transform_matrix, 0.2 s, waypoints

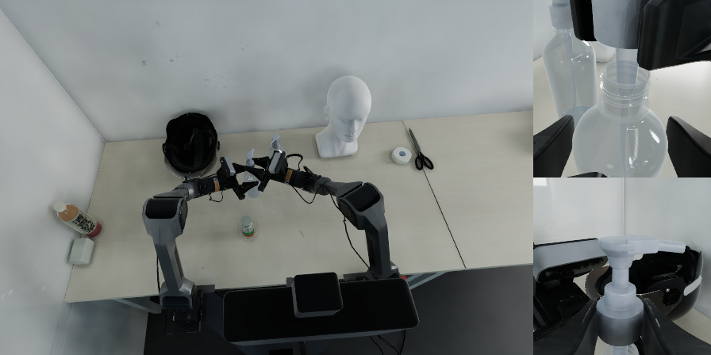R 411 68 203, 42 91 0, 91 -42 -1, 29. L 411 71 128, 33 -89 -30, -94 -34 -1, 66. Camera -161 33 1050, 52 -2 -85, -7 -100 -2
right matrix: 0.012 0.909 0.418 0.411 -0.009 -0.417 0.909 0.068 1.000 -0.015 0.003 0.203; gripper: 0.029
left matrix: 0.090 -0.939 0.332 0.411 -0.286 -0.344 -0.894 0.071 0.954 -0.014 -0.300 0.128; gripper: 0.066

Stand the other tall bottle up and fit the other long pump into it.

right matrix: 0.009 0.905 0.424 0.410 -0.006 -0.424 0.905 0.066 1.000 -0.011 0.001 0.190; gripper: 0.023
left gripper: 0.060
